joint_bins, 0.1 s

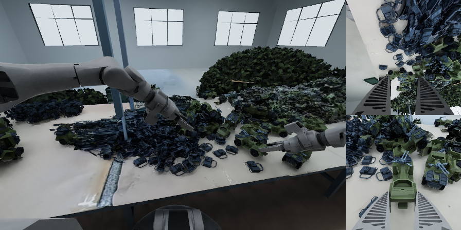R joints -63 -58 -8 -62 19 -25 61, 369 -493 87, 61 38 -70, 53 -85 0, 65. L joints -6 52 90 -108 111 -40 19, 338 -43 261, 33 -65 -68, 94 32 15, 67. Base. Camera -241 26 605, 89 0 -46, 0 -100 0

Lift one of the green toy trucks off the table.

124 121 129 118 135 122 126 50 123 123 130 130 132 123 134 143 128 128 128
